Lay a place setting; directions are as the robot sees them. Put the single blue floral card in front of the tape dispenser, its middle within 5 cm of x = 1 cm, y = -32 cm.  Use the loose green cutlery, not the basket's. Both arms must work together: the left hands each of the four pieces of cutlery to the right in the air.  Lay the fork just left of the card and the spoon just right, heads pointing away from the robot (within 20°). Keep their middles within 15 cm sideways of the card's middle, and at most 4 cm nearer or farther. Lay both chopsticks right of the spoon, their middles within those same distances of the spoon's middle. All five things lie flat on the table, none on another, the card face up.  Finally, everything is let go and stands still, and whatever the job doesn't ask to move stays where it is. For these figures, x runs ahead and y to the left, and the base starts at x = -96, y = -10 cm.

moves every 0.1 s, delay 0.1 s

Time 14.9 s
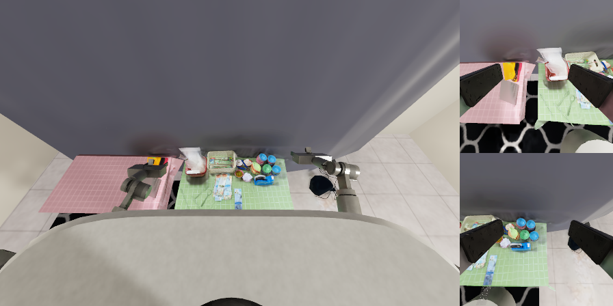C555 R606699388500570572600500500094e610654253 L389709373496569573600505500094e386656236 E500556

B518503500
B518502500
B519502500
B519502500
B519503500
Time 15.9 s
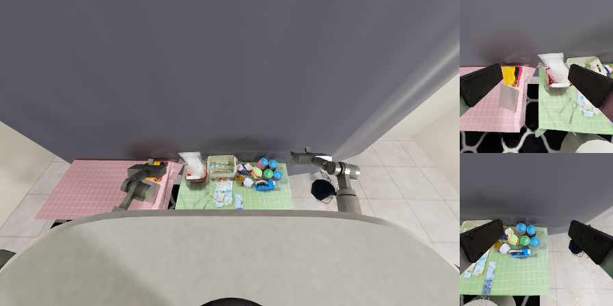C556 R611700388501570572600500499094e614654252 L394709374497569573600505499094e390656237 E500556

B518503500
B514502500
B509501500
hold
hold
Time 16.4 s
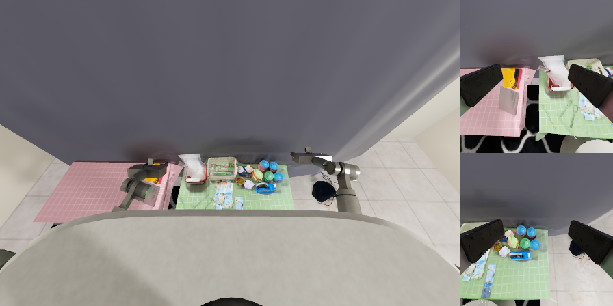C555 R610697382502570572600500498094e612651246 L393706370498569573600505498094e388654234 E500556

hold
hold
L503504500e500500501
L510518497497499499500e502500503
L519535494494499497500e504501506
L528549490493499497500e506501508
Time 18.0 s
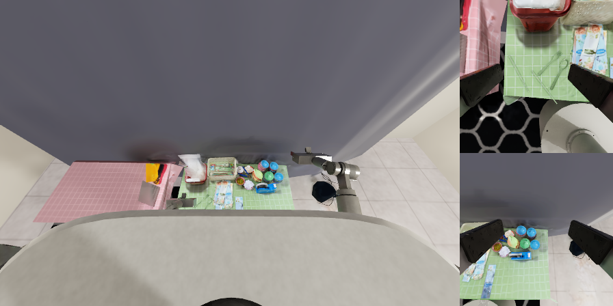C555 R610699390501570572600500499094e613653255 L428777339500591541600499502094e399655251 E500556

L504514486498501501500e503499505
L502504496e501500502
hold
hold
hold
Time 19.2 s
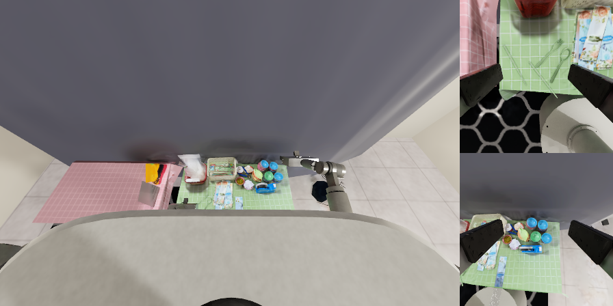C555 R591713388491577563600508504094e608652260 L430782334500592539600500501094e400655253 E500556

R419553480485493507500e477494526
R421553472483493505500e476492529
R429550466483493502500e475490530
R441548462483493499500e474488530
R456544460483495497500e474487529
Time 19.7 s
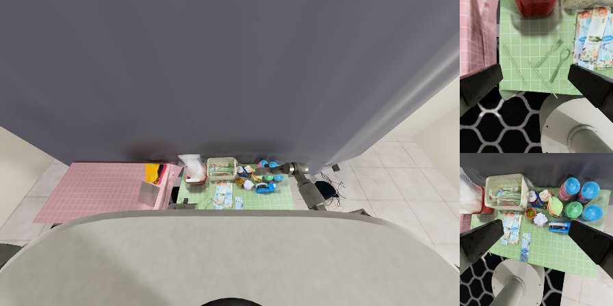C555 R552742373478591534597519512094e596648274 L430782334500592539600500501094e400655253 E500556

R473540460484496495500e476485527
R488533466487497493500e478485525
R501526471489499491500e479485523
R512519478491500490500e481485520
R517513485493500490500e483486518
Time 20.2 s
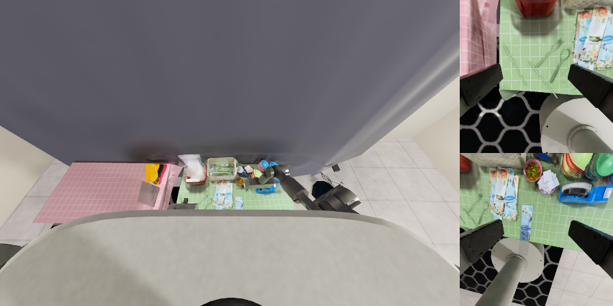C555 R544762353489599508599510512094e584641288 L430782334500592539600500501094e400655253 E500556

R518508491495501492500e487488514
R516504495497501494500e491492509
R510502498499500496500e495496505
R504501500e498498502
hold
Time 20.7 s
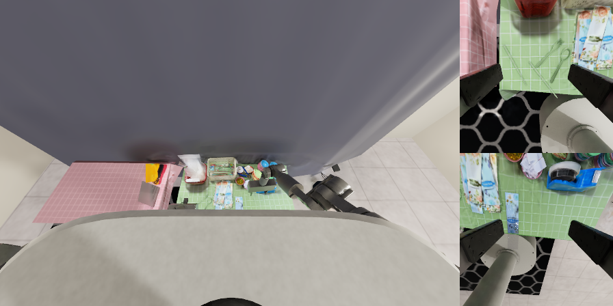C555 R551765349501600501599499511094e578636294 L430782334500592539600500501094e400655253 E500556

hold
hold
hold
R500503498494501499500 L500500500500500500471
R499504499492500499500 L500500500499500500471
R496503502493500500500e482502519 L499503498499500500489
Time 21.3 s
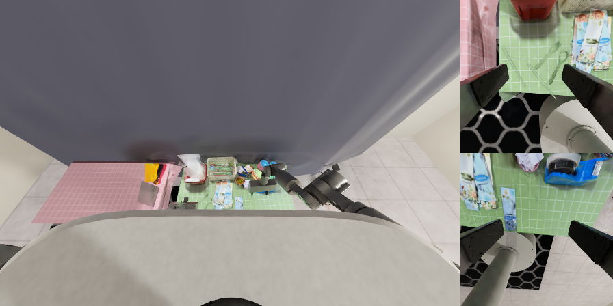C555 R552765348502600495599498510094e574633298 L431780335500592539600500500072e399657252 E500556

R498505500493500499500e489511512 L499501498
R498504503494500498500e492517508 L501498498
R499508502496500499500e493521504 L504500500498503500500
R498512502497500499500e494522502 L505503502497506501500
R499513501498499499500 L506502504496507501500
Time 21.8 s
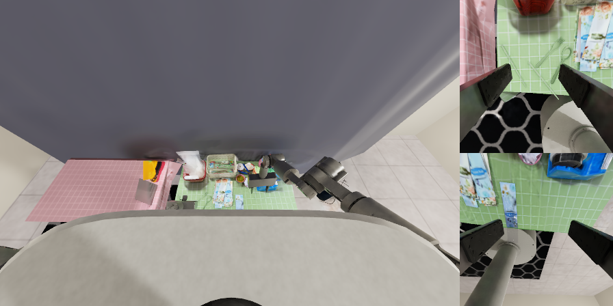C555 R551757347503599486599498510094e569627303 L430775334500593538600501498066e393658248 E500556

R498513500497499500500 L507502504496507500500
R499513499 L508502503496507500500
R499509500 L507500500497505500500
R499508500498500500500 L508498500497505500500
R498511500497500500500 L509500500495507500500
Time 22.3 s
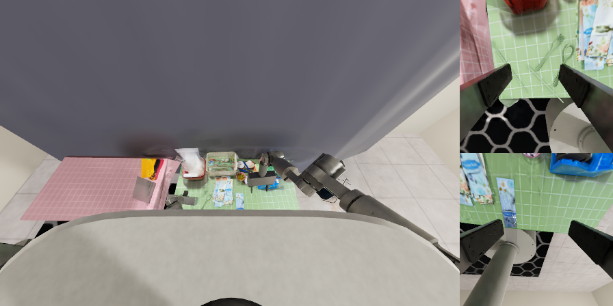C555 R552753346504598482599498511094e570624303 L433769337501594534599503489066e393656253 E500556

R498514500497500500500 L510503501495508500500
R499513500497499499500 L510503500496508500500
R499513500 L511503499495508500500
R499509500499500500500 L510500496496506500500
R499509499498500500500 L511499496496506499500
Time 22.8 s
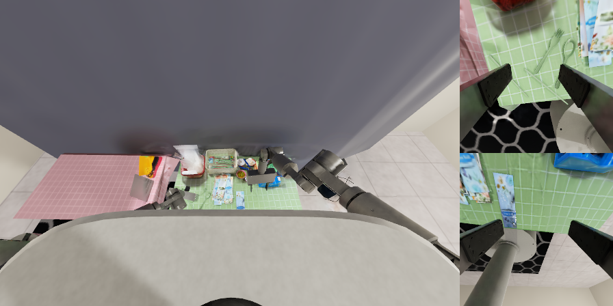C555 R546750345504597478599498511094e564624305 L430766343502596529597505478066e385656263 E500556

R499511499497499500500 L512501496495508500500
R498513500 L513504496495509500500
R498513501497500500500 L512504496495509500500
R498513500497500500500 L513503496494509499500
R499509500 L512500494495507499500
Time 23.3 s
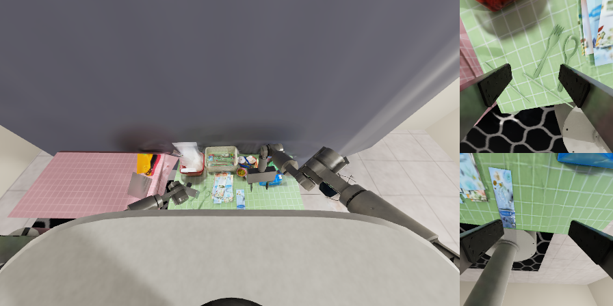C555 R548742343504596474599499511094e566618305 L434758344502597523595506469066e388649268 E500556

R499509500498500499500 L512500493496507499500
R498510500497499499500 L512501493495509499500
R498513500e500524503 L513505493494510500500
R498513500497500500500e500524503 L514505493494510500500
R499514500 L514504493494510499500e500523508
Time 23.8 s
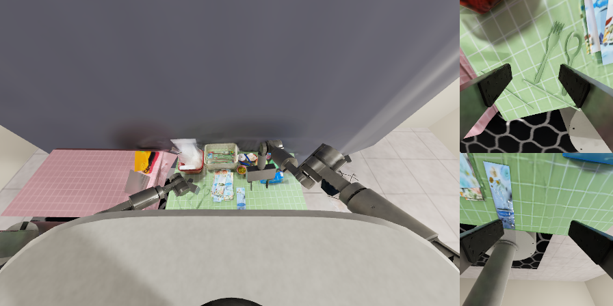C556 R551742344505595471599499513094e570621307 L440759348501598518591506460066e393652276 E500556

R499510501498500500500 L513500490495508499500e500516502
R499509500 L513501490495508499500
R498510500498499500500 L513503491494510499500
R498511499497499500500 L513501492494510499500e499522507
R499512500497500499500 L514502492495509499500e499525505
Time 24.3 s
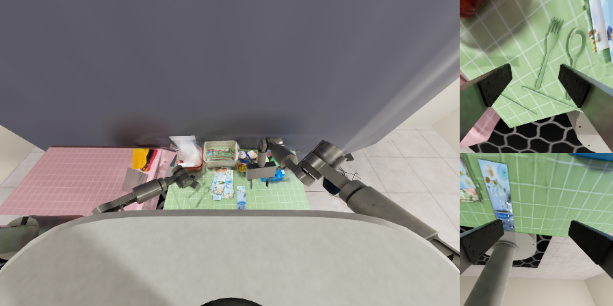C556 R548736345505595468599499513094e565617309 L438753353500599513587506451066e392647284 E500556

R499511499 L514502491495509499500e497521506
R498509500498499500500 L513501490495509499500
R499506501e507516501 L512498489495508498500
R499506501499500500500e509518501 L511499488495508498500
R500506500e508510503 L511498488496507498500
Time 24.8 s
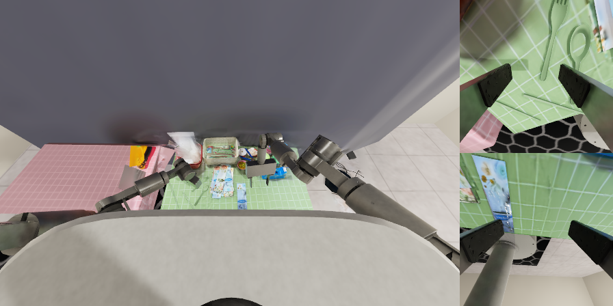C555 R547731343506594465599499514094e564616308 L440748353500600509583505445066e395645286 E500556

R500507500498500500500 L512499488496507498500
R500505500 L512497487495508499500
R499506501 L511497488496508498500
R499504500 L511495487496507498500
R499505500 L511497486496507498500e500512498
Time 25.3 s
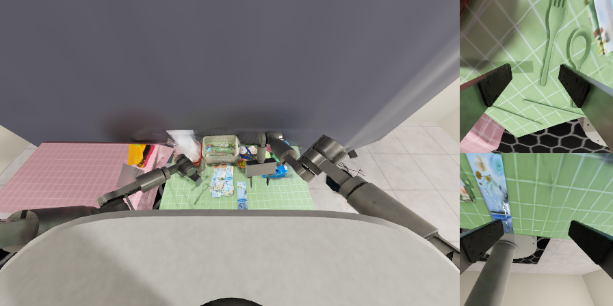C555 R545725345506593463599499514094e563611311 L439742357499600506581504441066e395640292 E500556

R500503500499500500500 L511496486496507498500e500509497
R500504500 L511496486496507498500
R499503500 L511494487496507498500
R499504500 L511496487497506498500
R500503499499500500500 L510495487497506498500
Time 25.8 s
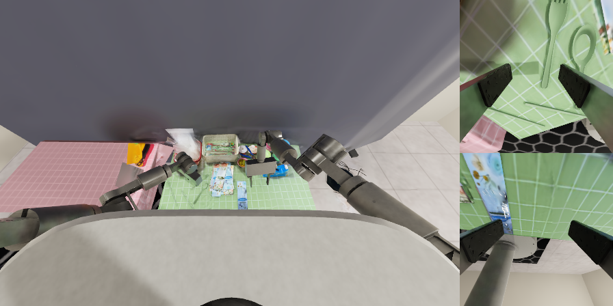C555 R546726347507592462599499515094e564613314 L441743359499600504580504440066e398642294 E500556

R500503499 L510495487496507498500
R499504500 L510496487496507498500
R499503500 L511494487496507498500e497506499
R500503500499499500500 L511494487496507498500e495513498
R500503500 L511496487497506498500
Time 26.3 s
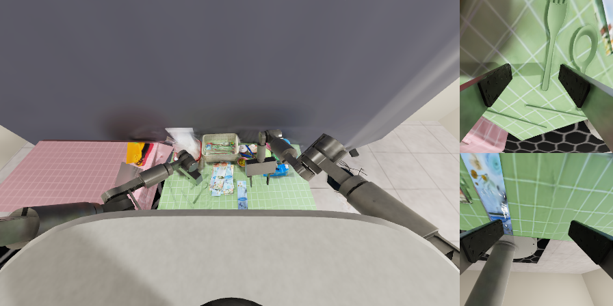C555 R546726346507592461599499515094e564613314 L441742359498600503578504437066e400640295 E500556

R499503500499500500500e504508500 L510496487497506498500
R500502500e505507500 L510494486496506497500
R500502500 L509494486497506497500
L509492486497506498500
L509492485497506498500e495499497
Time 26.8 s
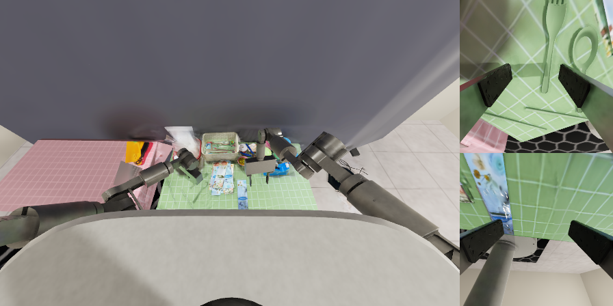C556 R544721343506592461599500516094e563610311 L441739356498600502577503437066e400638292 E500556

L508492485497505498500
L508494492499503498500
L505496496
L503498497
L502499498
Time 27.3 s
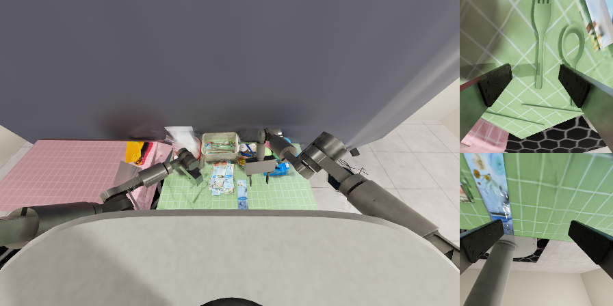C556 R544721343507592461599500516094e563610311 L443737353500600501575501433066e399639292 E500556

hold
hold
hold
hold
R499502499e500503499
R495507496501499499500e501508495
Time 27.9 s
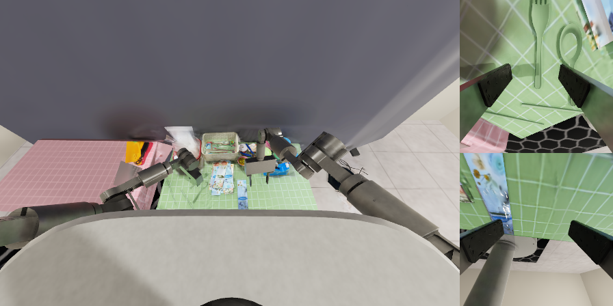C556 R544721343507592461599500516094e563611310 L444736353500600500574500433066e398639292 E500556

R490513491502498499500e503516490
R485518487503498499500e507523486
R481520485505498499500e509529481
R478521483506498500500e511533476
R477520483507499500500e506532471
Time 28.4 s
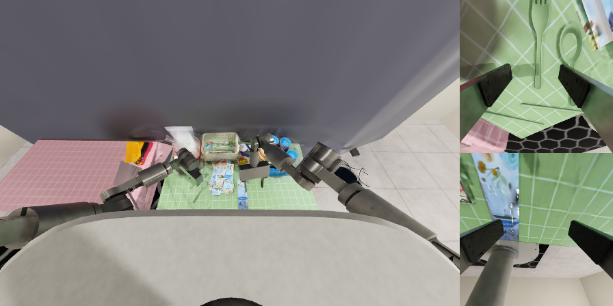C556 R536729338509594467598497519094e566621303 L444736353500600500574500433066e398639292 E500556

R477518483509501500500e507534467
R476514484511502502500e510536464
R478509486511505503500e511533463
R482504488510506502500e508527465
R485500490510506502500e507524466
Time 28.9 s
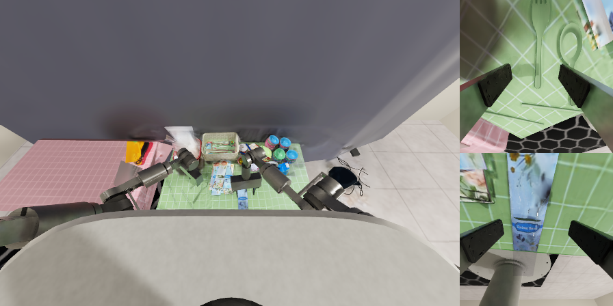C556 R524735331506599486599496513094e570637286 L444736353500600500574500433066e398639292 E500556

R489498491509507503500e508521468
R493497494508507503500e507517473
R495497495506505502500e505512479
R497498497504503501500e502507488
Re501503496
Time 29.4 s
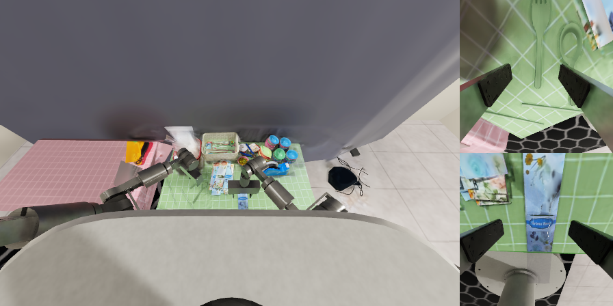C556 R519733328500600500600500501094e573646273 L444736353500600500574500433066e398639292 E500556

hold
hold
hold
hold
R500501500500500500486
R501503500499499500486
